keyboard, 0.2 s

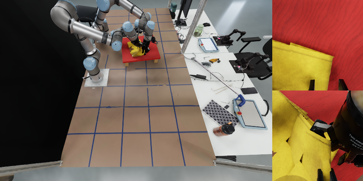R 5 756 968, 30 88 37, 86 -8 -50, 12. L 60 865 987, -17 98 -11, 56 0 -83, 35. Camera 985, -3 87 50, 100 3 0

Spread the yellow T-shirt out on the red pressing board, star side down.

R> x12 L> d1 r3 x4
